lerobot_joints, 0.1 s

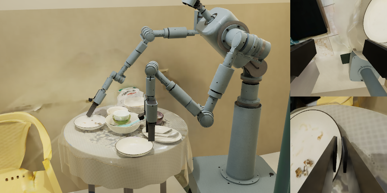R joints -135 -96 -99 52 89 20 -76, 782 -214 42, 54 29 -79, 12 -96 -26, 8. L joints -156 -88 102 -113 -6 132 -15, 456 420 197, 1 3 -100, -1 -100 -3, 88. Camera 624 1774 882, -10 -93 -34, -99 11 0
{"right_j1.pos": -134.6, "right_j2.pos": -95.8, "right_j3.pos": -98.8, "right_j4.pos": 52.0, "right_j5.pos": 89.4, "right_j6.pos": 20.4, "right_j7.pos": -76.2, "right_grip.pos": 9, "left_j1.pos": -156.3, "left_j2.pos": -88.1, "left_j3.pos": 102.1, "left_j4.pos": -112.9, "left_j5.pos": -6.1, "left_j6.pos": 132.4, "left_j7.pos": -14.5, "left_grip.pos": 100}

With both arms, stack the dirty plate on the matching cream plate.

{"right_j1.pos": -134.6, "right_j2.pos": -96.0, "right_j3.pos": -98.4, "right_j4.pos": 52.2, "right_j5.pos": 89.7, "right_j6.pos": 20.0, "right_j7.pos": -76.8, "right_grip.pos": 3, "left_j1.pos": -156.3, "left_j2.pos": -88.1, "left_j3.pos": 102.1, "left_j4.pos": -112.9, "left_j5.pos": -6.1, "left_j6.pos": 132.4, "left_j7.pos": -14.5, "left_grip.pos": 100}
